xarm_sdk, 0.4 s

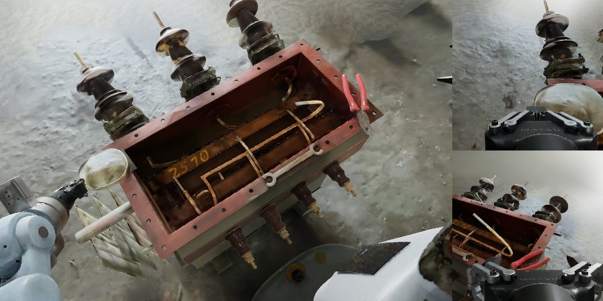R 302 -435 874, 74 35 -57, 42 -91 -1, 104. L 603 362 724, 58 -27 -77, -17 -96 22, 2. Camera 170 220 1461, 36 -23 -90, -58 -82 -3
right.set_servo_cartesian([302.4, -435.0, 874.0, -179.3, -55.3, 24.3])
right.set_gripper_position(850)
left.set_servo_cartesian([602.8, 361.5, 724.4, 164.1, -37.2, 0.0])
left.set_gripper_position(18)

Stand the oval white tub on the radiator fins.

left.set_servo_cartesian([594.9, 471.3, 678.2, 172.7, -30.4, -1.5])
left.set_gripper_position(0)
